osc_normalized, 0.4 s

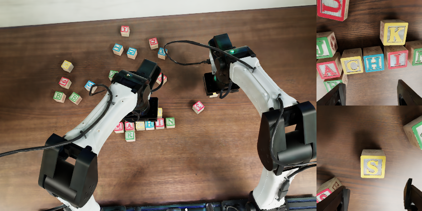R 393 -174 70, 9 1 -100, 9 -100 0, 59. L 302 75 92, -2 -5 -100, -6 -100 5, 53. Camera 47 15 902, 34 2 -94, -5 -100 -4

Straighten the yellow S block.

[-0.002, 0.000, -0.002, 0.000, 0.000, 0.000, -0.17, 0.081, -0.111, -0.058, 0.021, 0.013, -0.028, -0.04]
